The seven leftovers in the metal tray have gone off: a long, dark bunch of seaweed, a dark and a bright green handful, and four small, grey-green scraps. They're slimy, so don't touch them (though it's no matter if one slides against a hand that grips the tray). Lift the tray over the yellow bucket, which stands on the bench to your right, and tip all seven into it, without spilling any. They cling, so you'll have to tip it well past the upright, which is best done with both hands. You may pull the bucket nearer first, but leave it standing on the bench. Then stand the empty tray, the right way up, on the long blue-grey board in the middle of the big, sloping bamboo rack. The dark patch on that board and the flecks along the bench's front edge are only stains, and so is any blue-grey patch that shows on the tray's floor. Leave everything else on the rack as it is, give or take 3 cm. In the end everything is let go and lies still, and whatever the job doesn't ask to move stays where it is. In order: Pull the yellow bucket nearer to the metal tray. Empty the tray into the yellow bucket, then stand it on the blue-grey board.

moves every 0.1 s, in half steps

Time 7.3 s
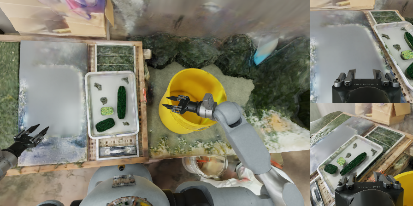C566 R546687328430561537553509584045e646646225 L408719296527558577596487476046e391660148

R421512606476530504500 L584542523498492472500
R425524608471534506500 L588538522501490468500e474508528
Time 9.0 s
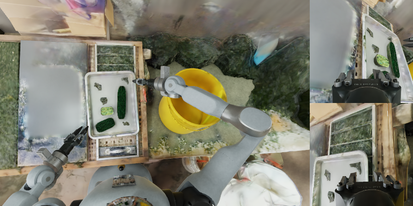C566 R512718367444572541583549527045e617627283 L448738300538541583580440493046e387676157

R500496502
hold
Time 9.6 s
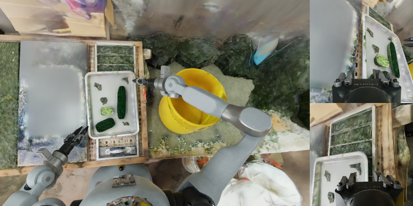C566 R512718367444572541583549527045e617627283 L448738301538541583580440493046e387676157

R491518509498500500500 L518510524
R485528511496500500489 L524514526500502500489
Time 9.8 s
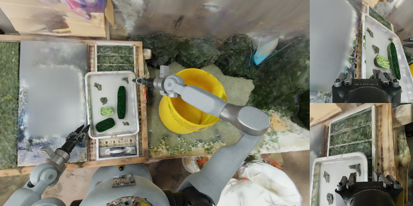C566 R512720369445573541583549527043e615628284 L450740304538541583580440494044e387680160

R483530509498500500489 L526518522498502500489
R483528507498500500487 L523522516498502500486
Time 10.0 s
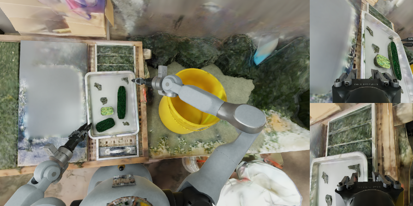C566 R510722369445573541583549526036e614629286 L452741306538541583580440494037e387683163

R484526503498500500492 L519522510500502500491
R488518503500500500493 L512518505500500500493
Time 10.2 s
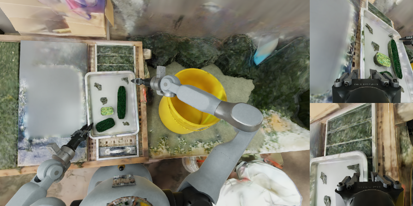C566 R509724370445573541583549526030e612630287 L454743307539541582580440493030e387686165

R490514501 L508512503
R494508499500500500472 L504504502500500500472
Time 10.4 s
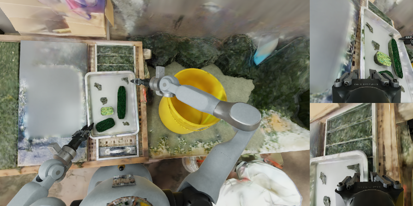C566 R508726370445573541583549526021e611630288 L455745307538541583580440493022e388687165

R496504498500498500474 L500502500500500500473
R498502498500498502485 L500498500500502500484
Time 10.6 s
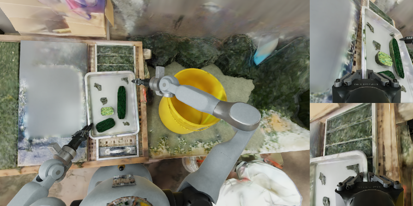C566 R508726371445573541583548526014e611630288 L455745307538542583580440494013e388687165

R498502498498500502487 L502496500500502500487
R496502498498500500487 L502496500500500500487
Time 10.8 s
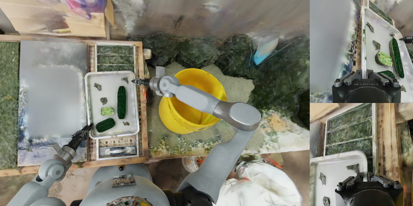C566 R508726371445573541583549526014e611630288 L455745307538542582580440493014e388687165

R496502498500500500487 L502498500500500500487
R496502498
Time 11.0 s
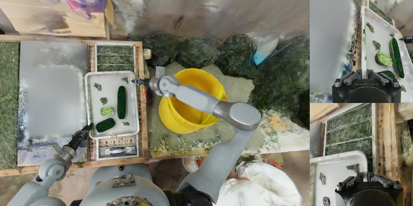C566 R508726371445573541583549526014e611630288 L455745307538542582580440494013e388687165

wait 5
R500488500 L500484504
R502474500 L499468506
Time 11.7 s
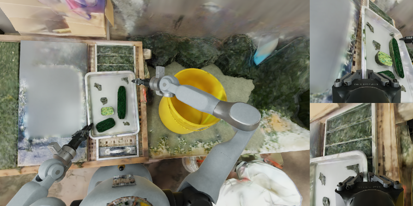C566 R508725371445573541584548526014e611630288 L455744307538543582580440494014e387687166

R512448503500504502490 L503444514502506500490
R520432504500508504490 L506430523504508502490
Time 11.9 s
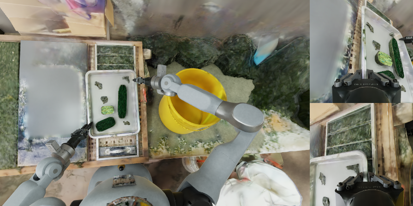C566 R510720371446573541584549524014e613628286 L455739308540543581580440492014e385686167

R540414505502512504490 L513412535506512504490
R556406505503514506490 L523402540504516504490
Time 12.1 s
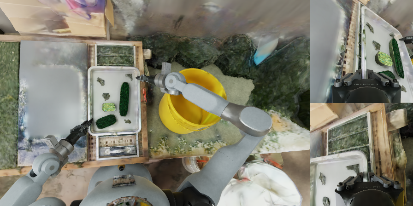C566 R515713371447573544584550520014e617625281 L457730312544543579580441488014e382685172

R570396504505518508490 L530394551505520506490
R580398503505522506490 L535394555507522507490
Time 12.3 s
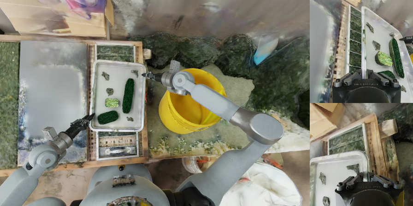C566 R523703371449571549585552514014e623624274 L461720317549544576580443481014e378685180

R586398499505524508490e565508421 L541394560509524507490
R591404498507524509490e563518419 L547398562507524507490
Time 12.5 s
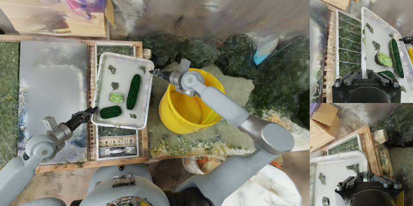C566 R533694371452569554584553507014e630624266 L465710323554543572579445473014e373683192

R595410496507524509490 L553404563507526507490e454452641
R595410496507524509490 L555408567507526509490e476472640
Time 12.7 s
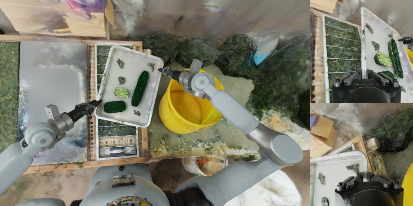C566 R543686371456567560583555500014e635626258 L471700329560543568578448464014e370681207

R595416496507524511490 L557412567507524509490
R599418496507524511490 L564414570507524507490
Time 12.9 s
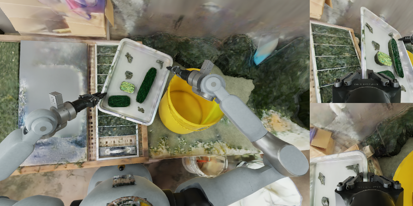C566 R554679371459564565581558493014e639628250 L478691336564544563576452456014e372682222

R601424497507524509490 L570416572505524506490e510454647
R598426498509524509490 L572418574505522506490e500400641
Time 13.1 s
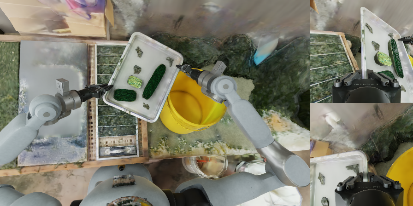C566 R562674370463563568580560489014e641631245 L484685341568544559573454450014e373680233

R598434498509522511490 L576426573507522507490
R600438498509522511490 L578430573507522507490
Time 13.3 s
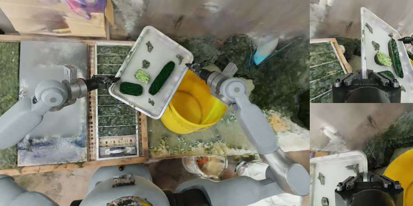C566 R575667370468559574576563482014e644635237 L494676350572545553569458441014e375666250

R600446498507522511490 L584436571505522508490e541382612
R600450500507520509490 L586436572505520508490e553378603
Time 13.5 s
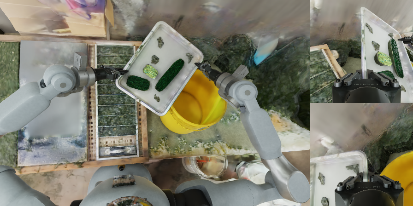C566 R586662370473557578572566477014e645639233 L503669356575547548566462435014e380655261

R602456505509518509490 L590444570505518506490
R604462507509518509490 L592450570505518506490
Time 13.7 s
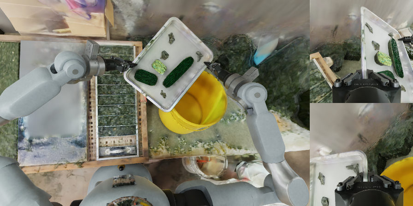C566 R597659371476554581569568474014e646642229 L513664363577548543562465430014e387645271

R606472509507518509490 L599458569507516507490e592412580
R607476513509516509490 L601460569507514507490
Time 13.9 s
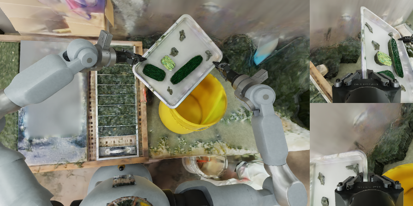C566 R608658372480552583565570472014e646645226 L523661369578549540558468425014e397636279

R609486517509514509490 L605472567507512507490
R611496519509512509490 L607480565506510504490
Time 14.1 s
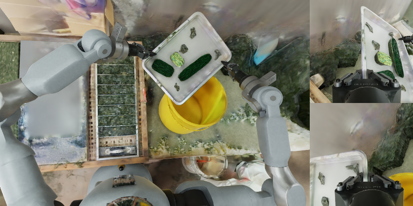C566 R619657374483548586562573471014e647647224 L535658376578550537555472421014e409632286

R612512526507510509490 L609496559506508504490
R616524530505508506490 L612506556506506503490e625476541
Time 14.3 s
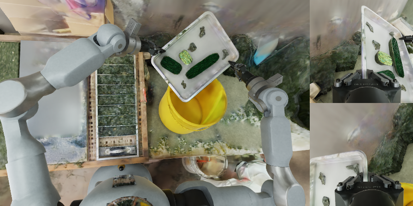C566 R630659376484546588559575471014e647647224 L546659381578551536553475419014e421630291

R600530531506504504490 L596514546504502500490e606482529
R582530529506502503490 L577516537504500500490
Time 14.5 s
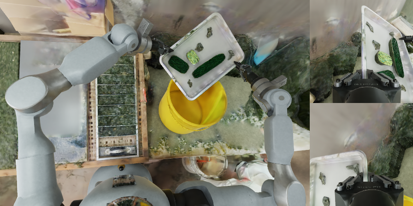C566 R640662379485544589558577472014e647646225 L556661385578551536553477418014e432628294

R558524523 L554516525
R545520518500500502490 L539514517502498498490
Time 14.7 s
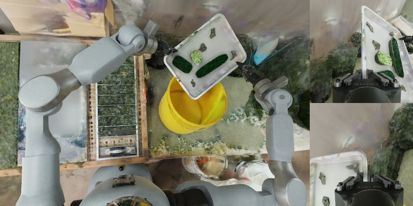C566 R644664381485543589558577473014e646645226 L560663387578551536553477418013e437629295

R521510510 L519504512e522490502
R510502503 L507498507e510486499
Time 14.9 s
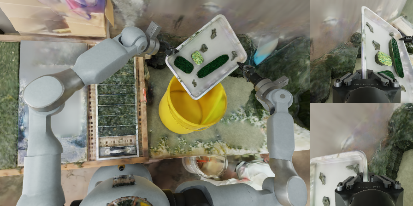C566 R647666382484543589558577473014e646644227 L563664387578551537553477418013e439628295

R502496500 L500494504
R500496500 L500494504
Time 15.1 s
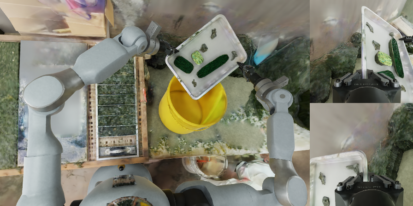C566 R647666382484543589557577473014e646644227 L563664388578551537553477418013e439628295

R502496500 L500494504
R502496500 L500494504
R500496500 L500494504
L500494502
L500496502
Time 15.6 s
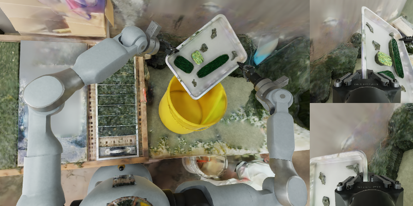C566 R647666382484543589557577473014e646644227 L563664388578551537553477418013e439628295

hold
hold
hold
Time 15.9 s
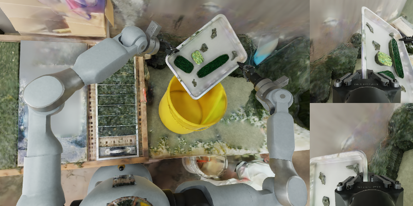C566 R647665382484543589557577473014e646644227 L563664388578550537553477418013e439628295

R504486504512500499490 L503488506512502499490
R507476509524502498490 L507478513524502498490
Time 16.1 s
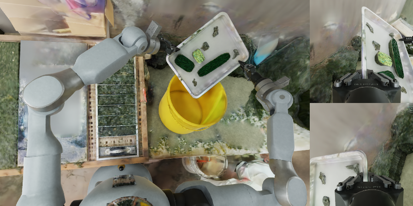C566 R648662383485537592558579478014e646645226 L564661389579547540552482417013e439627295

R506476503532502497490 L507480509530502497490
R506478499537502495490 L508484505536502497490
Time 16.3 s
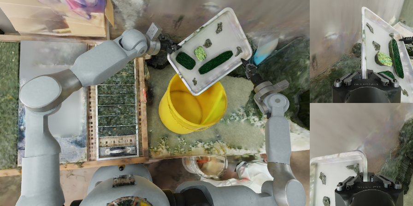C566 R649658384486524596559580489014e647647223 L565658390580540545552493415013e437628295

R505484486537502493490 L508492497539504495490
R504488480535504493490 L507498489537504495490
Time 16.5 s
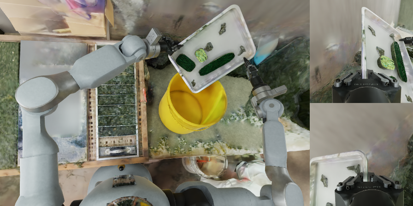C566 R650655383488510599561579500014e647650219 L566655390582530549550504414013e434629295

R503494470535502493490 L504506478537502495490
R501494464537502491490 L504508472537502493490
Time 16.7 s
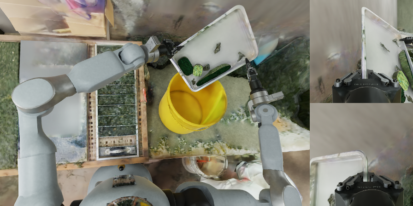C566 R650653381489499599563577508014e646652217 L566654389582523552550513414014e431630294

R500498456537502491490 L503514466535504493490e468548499
R498500452535502491490 L501516462535504493490e470554499
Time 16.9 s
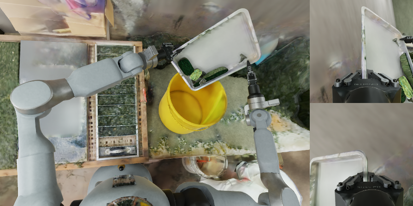C566 R650651376489485598566573518013e646653214 L567654386584513553550524417014e428634294

R497500442535504489490 L502516454535504489490
R495500435535504489490 L500518450535504489490
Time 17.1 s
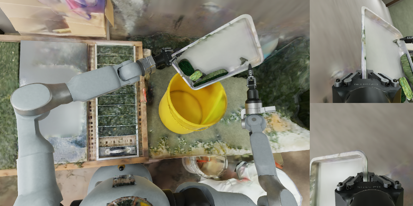C566 R650649369490468594570565530013e646655211 L567655381585499553550536421014e425640294

R492504431533504489490 L499522446535504489490
R490502427535504489490 L497520444535504489490
